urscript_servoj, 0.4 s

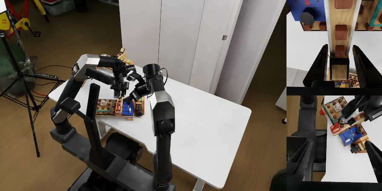R joints 39 98 -90 46 37 -37, 200 -37 273, 0 76 -65, 100 -1 -1, 93. L joints -37 126 -106 67 7 115, 315 122 110, 14 8 -99, -47 88 0, 47. Camera -457 -517 1042, 61 38 -69, 53 -85 0
servoj([0.6804, 1.7046, -1.5644, 0.8089, 0.6419, -0.6395]) # right
rq_move(1) # right
servoj([-0.6406, 2.2054, -1.8494, 1.1721, 0.1307, 2.0122]) # left
rq_move(128) # left

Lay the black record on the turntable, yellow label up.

rq_move(0) # right
servoj([-0.6237, 2.2220, -2.1383, 1.4171, 0.1287, 1.9666]) # left
rq_move(126) # left
